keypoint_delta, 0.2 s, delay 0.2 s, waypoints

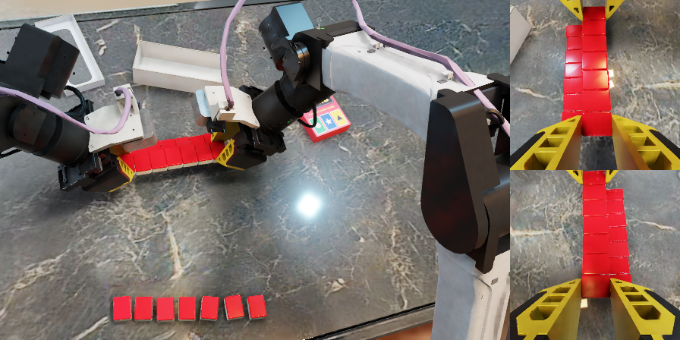R 56 638 375, -58 79 -17, -26 1 96, 28. L -80 636 338, 60 78 17, 27 1 -96, 28. Camera 693, 14 87 47, 99 -16 0

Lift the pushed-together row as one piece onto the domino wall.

R475495511482484499484484477 L510489525513486512524482493
